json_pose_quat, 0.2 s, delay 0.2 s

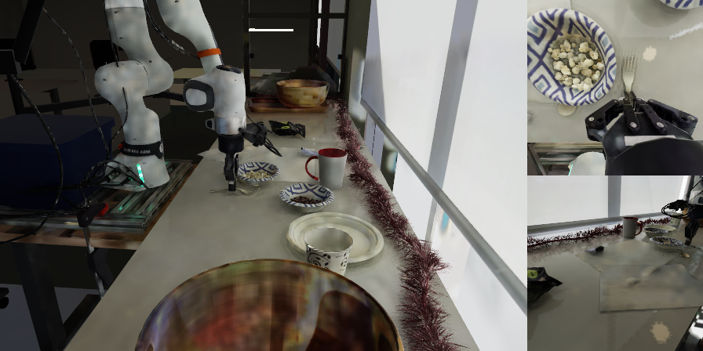R 307 -101 23, 0 0 -100, 3 -100 0, 9. Camera 509 -1140 477, -10 92 -37, 99 10 0
{"arm": {"position": [0.307, -0.101, 0.023], "rotation": [0.002, 1.000, 0.017, 0.000], "gripper": 0.009}}

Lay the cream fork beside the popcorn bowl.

{"arm": {"position": [0.309, -0.102, 0.022], "rotation": [0.002, 1.000, 0.016, 0.001], "gripper": 0.003}}
